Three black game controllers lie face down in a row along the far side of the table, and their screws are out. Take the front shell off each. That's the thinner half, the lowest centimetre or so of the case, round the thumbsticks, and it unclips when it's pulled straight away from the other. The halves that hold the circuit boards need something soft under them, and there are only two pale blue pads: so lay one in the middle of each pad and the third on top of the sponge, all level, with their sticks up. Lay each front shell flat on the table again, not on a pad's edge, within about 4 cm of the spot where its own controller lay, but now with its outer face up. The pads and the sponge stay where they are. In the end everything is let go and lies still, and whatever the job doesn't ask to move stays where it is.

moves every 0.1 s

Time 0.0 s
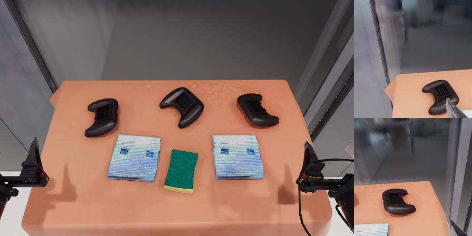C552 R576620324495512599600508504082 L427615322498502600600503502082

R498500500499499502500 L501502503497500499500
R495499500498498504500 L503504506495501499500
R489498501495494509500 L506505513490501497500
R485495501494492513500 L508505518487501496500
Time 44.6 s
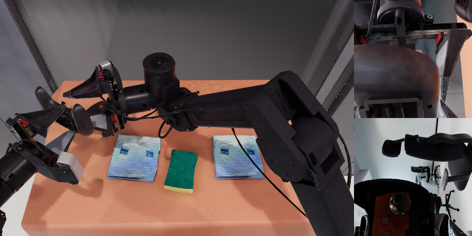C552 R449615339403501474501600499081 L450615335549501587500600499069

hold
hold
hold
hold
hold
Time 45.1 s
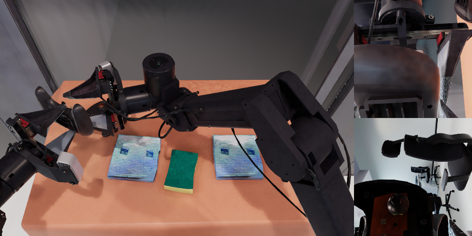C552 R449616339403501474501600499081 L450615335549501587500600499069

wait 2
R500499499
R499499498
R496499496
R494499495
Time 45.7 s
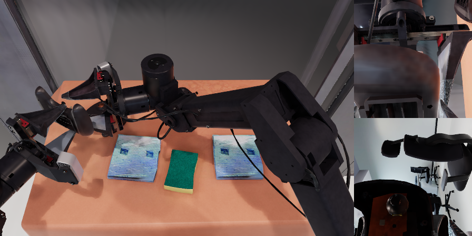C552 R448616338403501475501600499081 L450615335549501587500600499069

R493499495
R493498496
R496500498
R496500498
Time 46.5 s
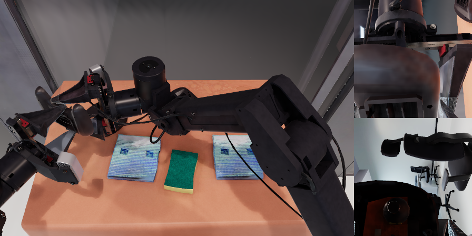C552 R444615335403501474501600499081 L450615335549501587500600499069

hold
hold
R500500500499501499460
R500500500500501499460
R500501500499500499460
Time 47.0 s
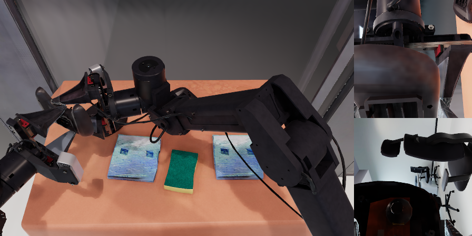C552 R444615336403501474502600499075 L450615335549501587500600499069

R500501500500500500460
R500501500500500500460
R500500500
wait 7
R500500500500500500514
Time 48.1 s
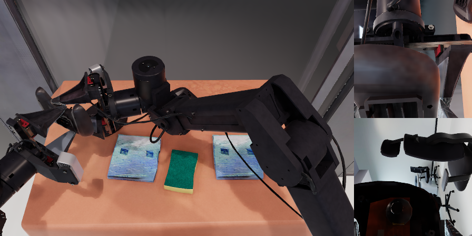C552 R444615336403501474502600499075 L450615335549501587500600499069

R500500500500500500508
R500500500500500500507
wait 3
R501499501
R501499502
R501499502
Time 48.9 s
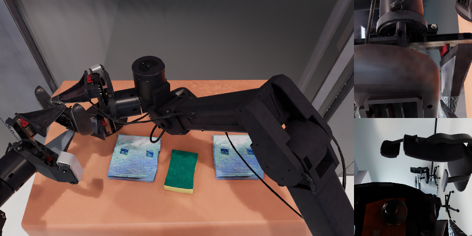C552 R444615336403502475502600499081 L450615335549500587499600500069

R501499502
hold
hold
hold
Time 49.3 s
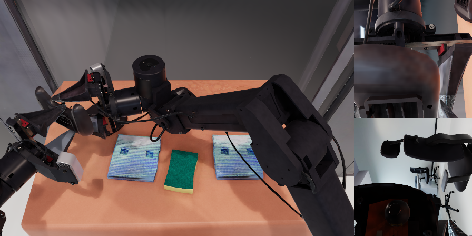C552 R444615336403502475502600499081 L450615335549501587499600499069

hold
hold
R500499500500500500460
R500499500500500500460
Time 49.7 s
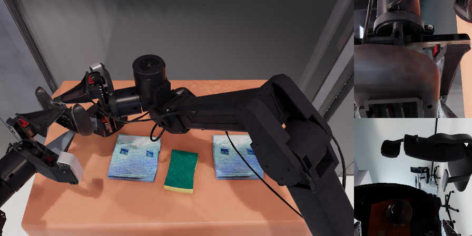C552 R444615336403501475502600500069 L450615335549501587500600499069

R500500500499500500460
R500500500499500500460
R500500500500500500460
hold
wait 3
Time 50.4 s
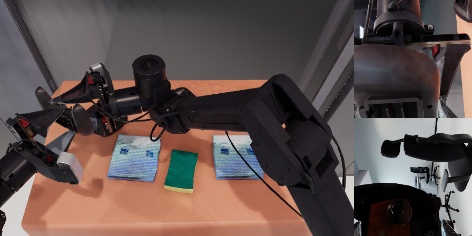C552 R444615336403501475502600500069 L450615335549501587500600499069

L500499500500500500514
L500499500500500500514
L500499500500500500512
L500502500
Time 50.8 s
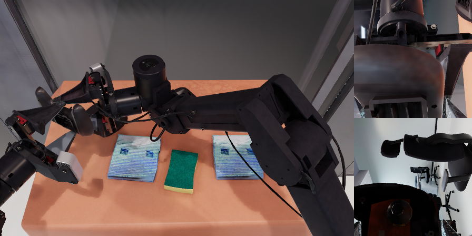C552 R444615336403502475502600499069 L450614335549500587500600500082

L500502500
L500502500
L500502500
R502500503 L498502497
R504500506 L496501493
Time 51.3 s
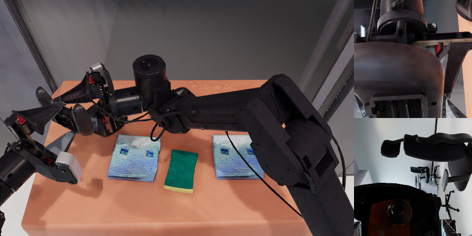C552 R445615336403502474502600499069 L449614335549500587500600500082

R509502512502500499490 L493502487498500498500
R512503516504500498490 L491503484496500496500
R512508512510500495490 L491505488492499490500
R512513508515500492490 L491505492490498485500
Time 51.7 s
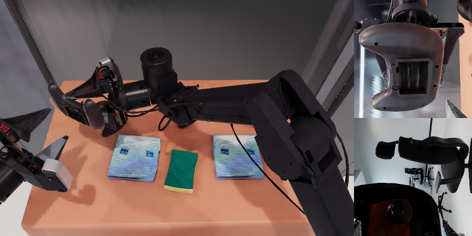C552 R449619342403508475507600506069 L445613330547499588507600497082

R511515502518499490490 L491505495488497482500
R511511501521498491490 L492503497488497481500
R511511502522498491490 L492504498487497481500
R512513503522499491490 L492503498487497481500
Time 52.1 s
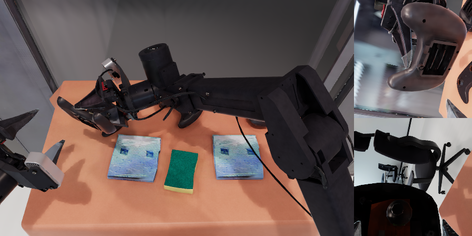C552 R453625343406525477518594529069 L442614328543501590530594485082

R512514502522499490490 L492502498488497480500
R512513502522498490490 L492501498488497480500
R512512503522498490490 L492501498489496480500
R512512503521498491490 L492501498488496481500
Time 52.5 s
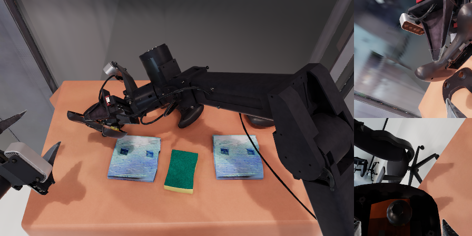C552 R458631344411542484529581552069 L439614328538502592553581476082

R512512503521498491490 L491501498488496481500
R512513502521498490490 L491501498488497480500
R512514501521498490490 L492501498488497480500
R511513501521498490490 L492500498489497480500
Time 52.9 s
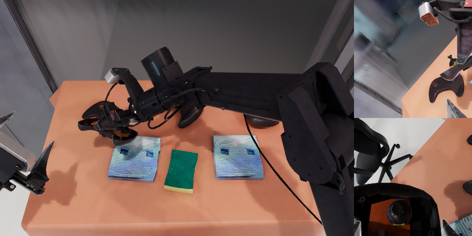C552 R462637346417555495536561571069 L435614327534506594572562470082

R511513501521498490490 L492500498489497481500
R512513502520498490490 L492501498489497481500
R511512503521498490490 L493500498489497481500
R510511504521498491490 L493501497489497480500
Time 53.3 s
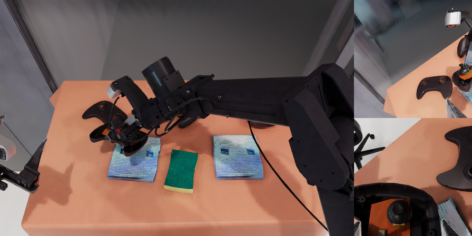C552 R467644347425566508541537583069 L431614326531510595586539468082

R510510504521498491490 L493500497489497480500
R510510505521498491490 L493500498489497480500
R509511505521498491490 L493500498489497481500
R508512505520498492490 L493501498489497482500
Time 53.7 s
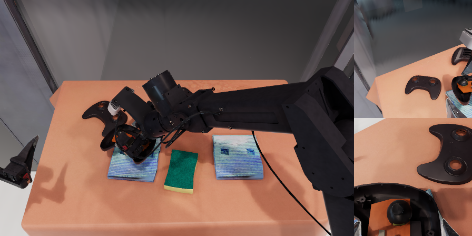C552 R472650348433570523541510590069 L428613325529515595594512470082

R505514504514499495490 L496501498492499487500
R502513503508500498490 L499501498495500492500
R500512503505500500490 L500500499497500495500
R500511501503499499490 L500499499499500497500
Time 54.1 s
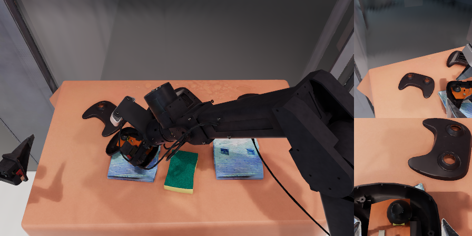C552 R473655349435570529541500591069 L427613325528517594596501471082

R499510500 L501499500
R499508500
R499509500
R499509499
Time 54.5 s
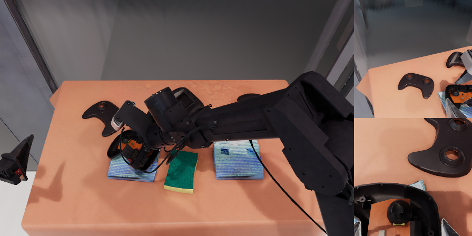C552 R473658349435570529541499591069 L427613325528517594596500471082

R499508499
R499506500
R499505500
R499504500
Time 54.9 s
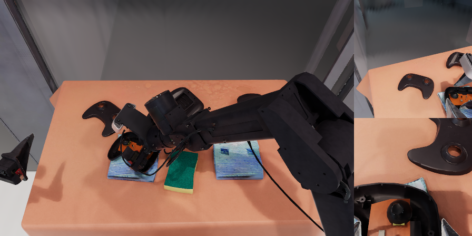C552 R473660349435570529541499591069 L427613325529517594596500471082

R500503499
R500502499
R500502499
R500502499
R500502499
R500502499
R500502499
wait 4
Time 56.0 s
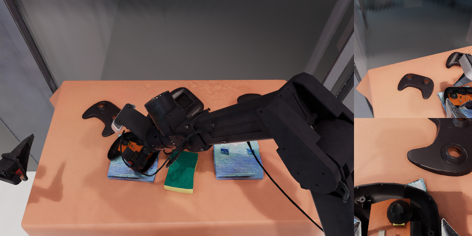C552 R473661349435570530541499591069 L427613325529517594596500471082

R500501499500500500514
R501501499500500500514
R501501499500500500512
R500498501
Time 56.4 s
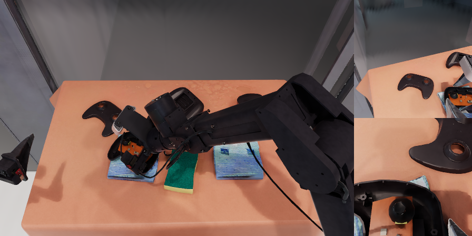C552 R473661348435570530540499591081 L427613325529517594596500471082

R500498502
R500498502
R500498501
R502494500 L502500500498501498500
R504490499 L505500499496502496500
R510480497 L511500499493504491500
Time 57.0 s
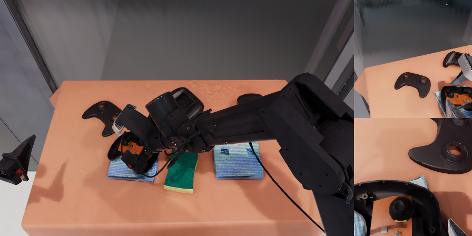C552 R473660348435570530541499591081 L428614325530518594595497470082

R514473496499501500500 L516499499490505487500
R519476502499504496500 L519499499488505484500
R522483508498507493500 L520499499487505484500
R527493517497511488500 L520500499487506483500
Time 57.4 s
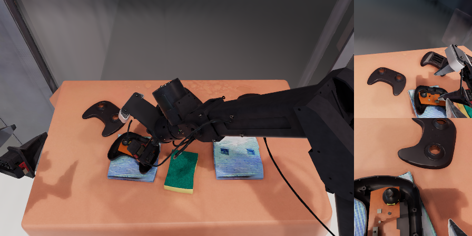C552 R480651351441573534546496589081 L436613325543524587589473463082

R529496524497514485500 L519500499487505483500
R531498527497515484500 L519499499487506483500
R533502526496516483500 L520497499487506483500
R523505514496510489500 L513498499491504489500
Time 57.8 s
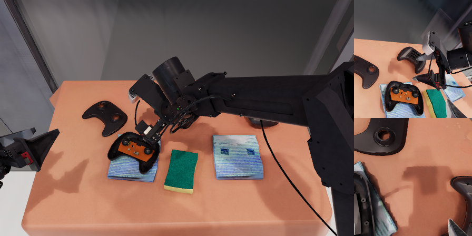C552 R490649361461582541559488580081 L443613325554526580578450463082

R522504514496510489500 L513498499492504489500
R524502520496512487500 L516498499490505487500
R521501515498510490500 L512496499493503490500
R524503514497511489500 L511495500494503491500
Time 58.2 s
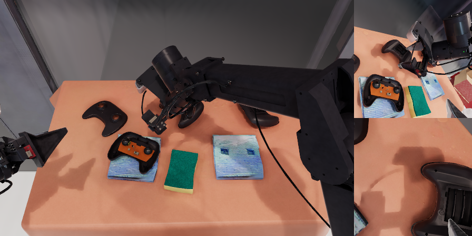C552 R497649368477587544566481573081 L448614325562527574569436466082

R522502515497511489500 L512496500493504490500
R521501514498510490500 L511496500494504491500
R520501511497509491500 L507495500496502494500
R517501510497508492500 L504495500498501496500
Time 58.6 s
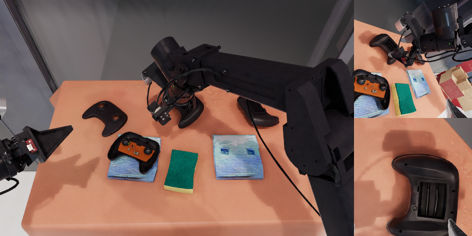C552 R502649375491589544571475566081 L451613324567526570561427468082

R515501508498507492500 L503496500499501497500
R513502506498506493500 L503497500
R512501505498506495500 L503497500500501498500
R511501503499505496500 L502498500
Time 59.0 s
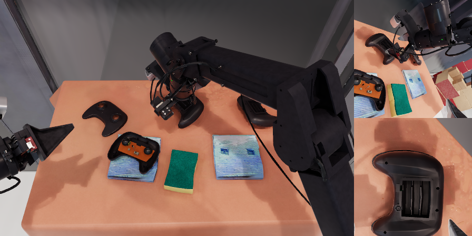C552 R506649378499590543573471561081 L452613325568524569559425468082

R510500503499504496500
R508500504499504496500
R509501504499504495500
R509501502499504496500
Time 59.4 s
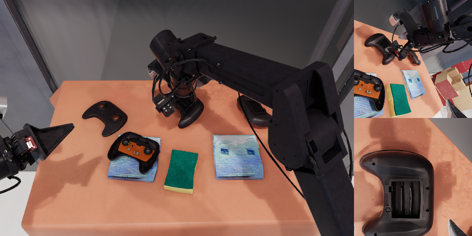C552 R508649380504590543574468559081 L452613325568524569558425468082

R507501500499503497500
R505500499
R504500499
R504501499
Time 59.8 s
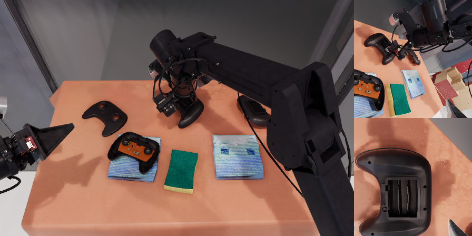C552 R508649380505590543575468558081 L452613325569524569558425468082

R503500499
R503500499
hold
hold
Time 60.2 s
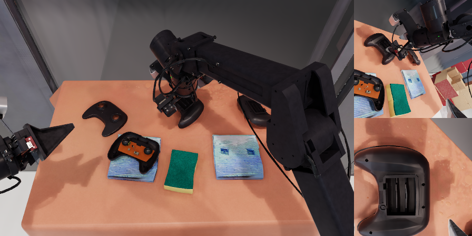C552 R509649380507590543575467558081 L452613325569524569558425468082

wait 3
R499505503
R498509507
R498515511
R497516513500499501500
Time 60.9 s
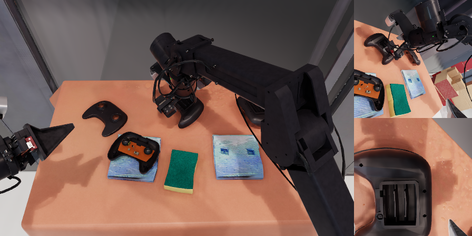C552 R509653382508590542575467557081 L452613325569524569558425468082

R497514512
R496508508
R495506506
R496507506
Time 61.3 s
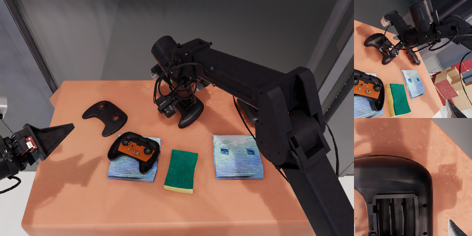C552 R509656385508590542575467557081 L452613325569524569558425468082

R497508505
R497508505
R497506505
R497506504
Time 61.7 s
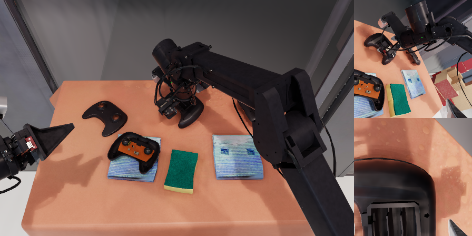C552 R509659386508590542575467557081 L452613325569524569558425468082

R497506504
R497504503
R496503502
R496501502
